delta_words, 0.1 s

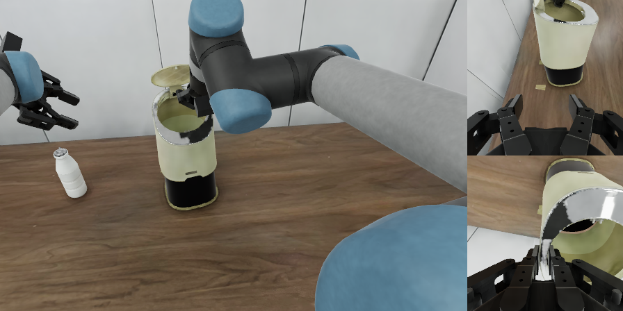R -52 448 625, -11 88 46, -95 5 -31, 11. L -333 443 600, 68 69 27, 21 17 -96, 59. Camera 707, 0 69 73, 100 -1 0

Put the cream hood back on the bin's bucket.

R left 3 down 7 away 11 tipnear 4 tipright 1 close 11 L right 24 up 16 away 4 tipaway 3 cw 6 close 1
